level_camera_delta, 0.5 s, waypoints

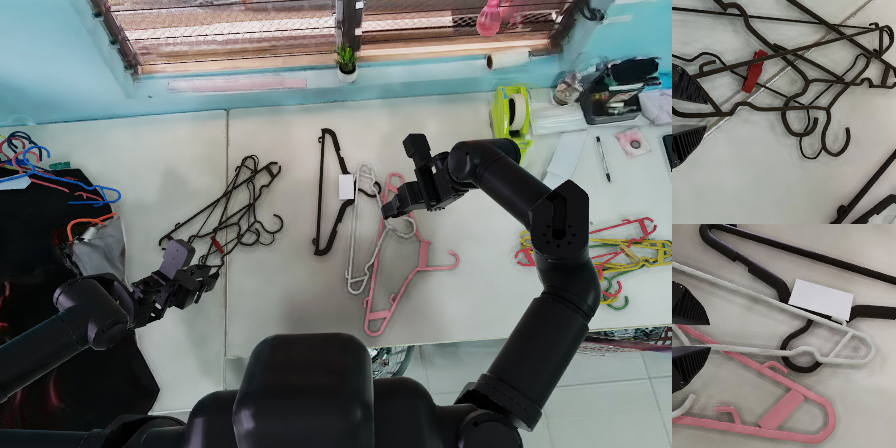R 122 1102 498, -44 90 4, 86 41 30, 17. L -311 1118 347, 34 80 49, 82 1 -58, 17. Camera 1162, -1 92 39, 100 1 0

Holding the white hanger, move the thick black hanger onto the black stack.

R500500500500500500501 L590467564489475504501
